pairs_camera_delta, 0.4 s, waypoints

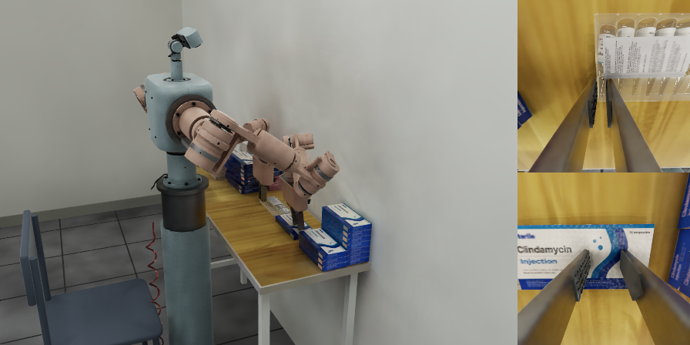R 150 193 1908, 16 91 39, 34 32 -88, 37. L 18 112 2175, 0 94 35, 34 33 -88, 10. Camera 871, 0 -94 -34

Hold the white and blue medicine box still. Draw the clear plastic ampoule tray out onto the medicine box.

R: position x=+0 y=-4 z=-6 rotation rx=+0.1 ry=-0.5 rz=-0.4 grip=-37 | L: position x=+0 y=-15 z=-5 rotation rx=+0.1 ry=+0.2 rz=-0.6 grip=-6
